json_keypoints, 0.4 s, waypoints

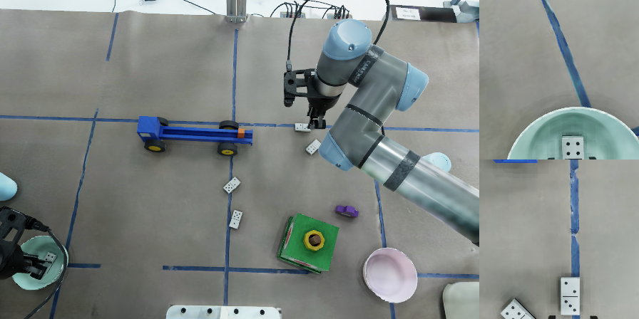R 594 -218 54, 0 -1 -100, 100 -2 0, 35. L 210 436 38, 0 0 -100, -35 -94 0, 33. Camera 195 -22 807, 35 0 -94, 2 -100 1
{"right": {"points": [594.4, -216.3, 174.5, 566.8, -217.5, 54.5, 621.4, -218.5, 54.4]}, "left": {"points": [210.5, 436.0, 158.0, 201.1, 411.3, 37.9, 219.6, 461.5, 38.1]}}

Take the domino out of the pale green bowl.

{"right": {"points": [594.4, -216.2, 174.4, 567.2, -217.5, 54.5, 621.0, -218.5, 54.4]}, "left": {"points": [211.9, 434.4, 137.7, 202.6, 409.4, 17.7, 221.0, 459.4, 17.7]}}
